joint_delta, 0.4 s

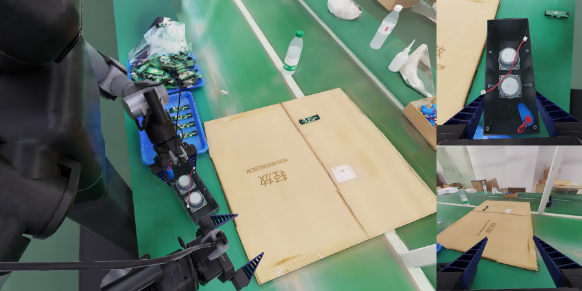R joints 42 -53 -8 -135 -23 2 -66, 342 -311 212, 93 26 -24, 27 -96 -1, 103. L joints -17 27 -46 -130 30 78 100, 223 -44 71, 16 -57 -80, -96 -27 0, 93. Camera 235 -424 814, 16 53 -84, 96 -29 0

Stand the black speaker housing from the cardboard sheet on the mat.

L522504483542481449521459
